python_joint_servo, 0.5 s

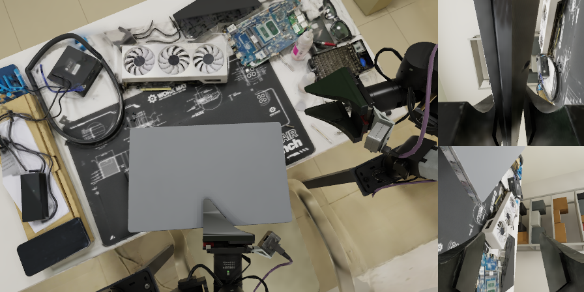R joints 19 46 29 -3 -60 -84, 212 -193 225, 18 97 -18, 42 9 90, 68. L joints -102 95 32 56 -77 87, 111 85 181, 91 -42 -3, 0 5 -100, 21. Camera 106 67 812, 17 -8 -98, -42 -91 0
right.servo_j([0.326, 0.805, 0.506, -0.054, -1.039, -1.467])
right.gripper.move(0.068)
left.servo_j([-1.781, 1.654, 0.563, 0.986, -1.349, 1.514])
left.gripper.move(0.021)

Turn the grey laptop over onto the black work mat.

right.servo_j([0.229, 0.734, 0.584, -0.322, -0.947, -1.434])
right.gripper.move(0.070)
left.servo_j([-1.568, 1.906, 0.795, 0.970, -1.381, 1.437])
left.gripper.move(0.000)
